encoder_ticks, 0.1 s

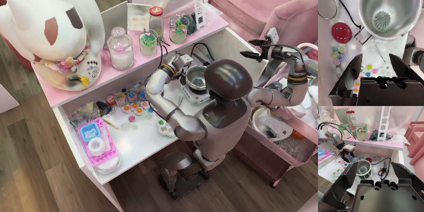R joints 40 -62 -106 -23 82 74 49, 165 -280 331, 88 36 -31, 36 -93 -5, 82. L joints -101 28 -68 11 -44 75 -57, 286 -38 156, -1 -34 -94, -99 -9 5, 62. Camera -235 423 1005, 45 -30 -84, -55 -84 1
2503,1345,841,1786,2985,2890,2605,82,894,2362,1271,2176,1542,2907,1400,62

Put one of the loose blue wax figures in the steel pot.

2503,1345,841,1786,2985,2890,2605,82,960,2413,1262,2118,1549,2859,1433,63
